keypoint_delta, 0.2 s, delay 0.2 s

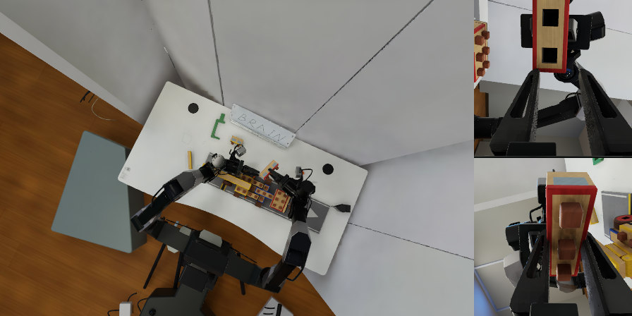R 157 1224 65, -72 23 65, 6 96 -27, 31. L 89 1215 60, 96 -6 -26, 1 -97 25, 40. Camera 1430, 0 99 11, 100 0 0

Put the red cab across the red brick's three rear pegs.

R504471485506592468513529480 L481468506500501498501493502
